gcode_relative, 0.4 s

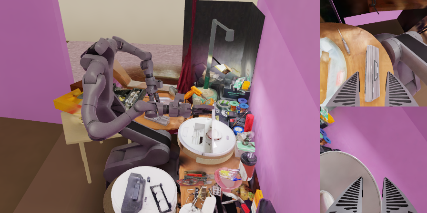R 659 -230 457, 100 8 -1, 5 -52 85, 55. L 291 264 119, 23 -31 -92, -41 -89 19, 74. Camera 505 -1552 1370, -8 82 -56, 99 10 0

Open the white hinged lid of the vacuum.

T1 G91 G1 X17.2 Y-2.7 Z1.6 A0.0 B0.0 C0.1 S54.1
T2 G91 G1 X0.0 Y0.0 Z0.0 A0.0 B0.0 C0.0 S73.5
